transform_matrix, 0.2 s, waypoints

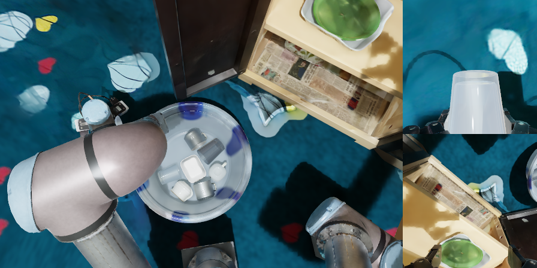R 376 -274 622, 47 3 -88, -2 100 3, 87. L 553 546 51, 14 19 -97, 98 9 16, 70. Camera 209 219 1101, 24 -4 -97, -14 -99 0
right matrix: -0.882 -0.021 0.470 0.376 -0.007 0.999 0.033 -0.274 -0.471 0.026 -0.882 0.622; gripper: 0.087
left matrix: -0.117 0.983 0.139 0.553 0.978 0.090 0.187 0.546 0.172 0.158 -0.972 0.051; gripper: 0.070

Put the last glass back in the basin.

right gripper: 0.088
left matrix: -0.157 0.979 0.131 0.556 0.973 0.131 0.188 0.531 0.167 0.157 -0.973 0.140; gripper: 0.030
